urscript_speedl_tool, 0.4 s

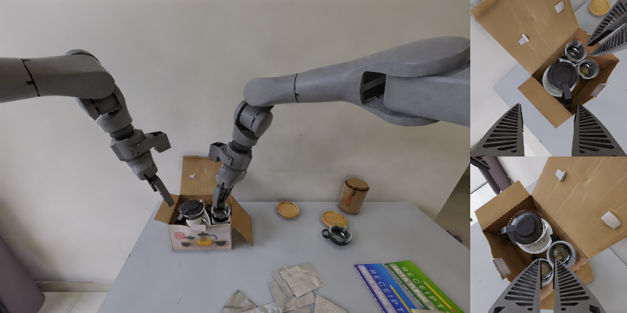R -56 446 529, -30 95 13, 62 8 78, 23. L -242 402 509, 19 97 18, 70 0 -72, 99. Base. Camera 600, 0 45 89, 100 0 0

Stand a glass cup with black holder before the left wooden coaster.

speedl(in_tool([0.005, -0.008, 0.051, 0.02, 0.02, 0.02]), a=5) # right
rq_move(204) # right
speedl(in_tool([0.000, 0.000, 0.000, 0.00, 0.00, 0.00]), a=5) # left
rq_move(44) # left
set_base([0.000, 0.000, 0.000])
